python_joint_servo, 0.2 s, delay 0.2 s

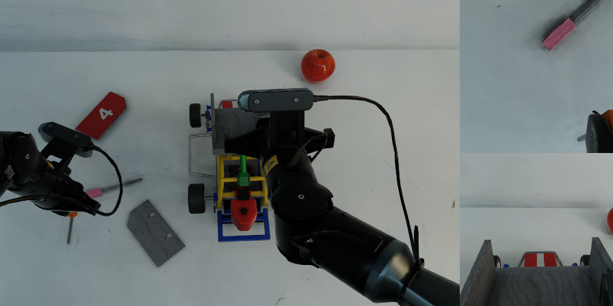R joints 45 102 -78 -78 40 92, 441 -42 242, 92 4 -40, 5 -100 1, 5. L joints -1 98 -71 1 56 18, 364 286 106, 18 2 -98, -38 -92 -9, 11. Camera 97 23 684, 53 0 -85, -1 -100 0
right.servo_j([0.792, 1.777, -1.356, -1.356, 0.704, 1.610])
right.gripper.move(0.005)
left.servo_j([-0.025, 1.705, -1.245, 0.023, 0.976, 0.315])
left.gripper.move(0.011)

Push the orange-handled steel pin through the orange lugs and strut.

right.gripper.move(0.000)
left.servo_j([-0.020, 1.707, -1.247, 0.014, 0.968, 0.284])
left.gripper.move(0.000)
